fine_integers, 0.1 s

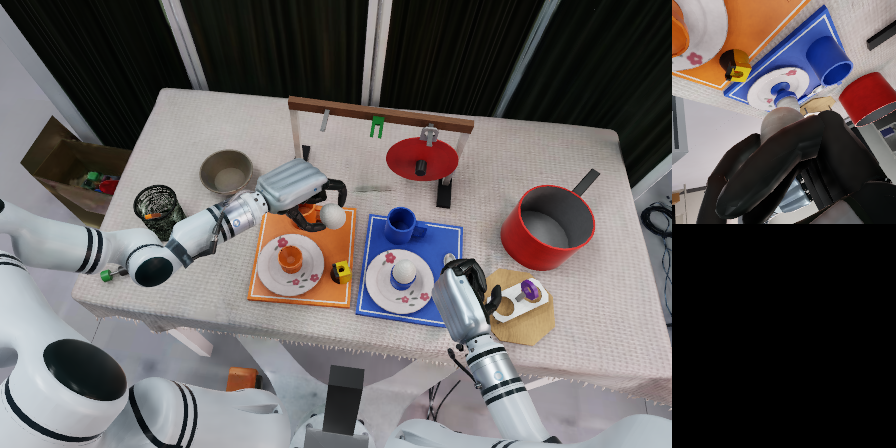R 301 -203 155, 59 -46 -66, 62 79 1, 56, tips -26 92 124, -40 138 137, -37 79 86, -44 88 62, -63 86 55. L 371 65 172, -15 -69 -71, 78 -53 35, 41, tips 6 91 119, 25 125 143, 24 83 82, 40 84 70, 57 81 61. Camera 5 1 834, 47 7 -88, 15 -99 0
30138,-20322,15527,7631,21891,-3316,5594,-2617,9241,12432,-4043,13785,13729,-3692,7891,8614,-4413,8758,6195,-6330,8578,5472,37101,6471,17187,22287,9954,-6050,4132,613,9066,11942,2507,12520,14299,2420,8318,8177,3986,8390,6985,5709,8142,6075

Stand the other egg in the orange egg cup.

30040,-21025,15023,8769,22266,-3392,5576,-2579,9326,12346,-4045,13747,13728,-3692,7891,8614,-4416,8756,6201,-6335,8578,5479,35962,8361,15538,23248,10276,-6369,0,615,9059,11959,2508,12465,14290,2415,8322,8164,3988,8389,6990,5711,8142,6078
